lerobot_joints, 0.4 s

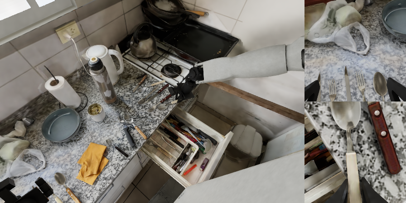R joints -37 -79 77 96 -29 -17 35, 433 -434 12, 16 32 -93, 92 -40 2, 18. L joints -18 23 -1 -125 26 52 -19, 490 300 157, 79 9 -60, 1 -99 -14, 89. Torso joints -232. Base. Head -43 58. Camera 184 0 745, 40 -36 -84, -68 -73 0
{"right_j1.pos": -37.1, "right_j2.pos": -79.3, "right_j3.pos": 77.0, "right_j4.pos": 96.2, "right_j5.pos": -29.4, "right_j6.pos": -17.4, "right_j7.pos": 35.4, "right_grip.pos": 20, "left_j1.pos": -18.4, "left_j2.pos": 23.0, "left_j3.pos": -0.6, "left_j4.pos": -125.4, "left_j5.pos": 25.5, "left_j6.pos": 52.4, "left_j7.pos": -19.1, "left_grip.pos": 99, "t1.pos": -231.9, "forward.pos": 0.0, "left.pos": 0.0, "turn_left.pos": 0.0, "pan.pos": -43.4, "tilt.pos": 57.5}

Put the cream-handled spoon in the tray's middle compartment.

{"right_j1.pos": -37.1, "right_j2.pos": -79.4, "right_j3.pos": 77.0, "right_j4.pos": 96.3, "right_j5.pos": -29.7, "right_j6.pos": -17.4, "right_j7.pos": 36.4, "right_grip.pos": 0, "left_j1.pos": -18.4, "left_j2.pos": 23.0, "left_j3.pos": -0.6, "left_j4.pos": -125.4, "left_j5.pos": 25.5, "left_j6.pos": 52.4, "left_j7.pos": -19.1, "left_grip.pos": 99, "t1.pos": -231.9, "forward.pos": 0.0, "left.pos": 0.0, "turn_left.pos": 0.0, "pan.pos": -43.3, "tilt.pos": 57.5}
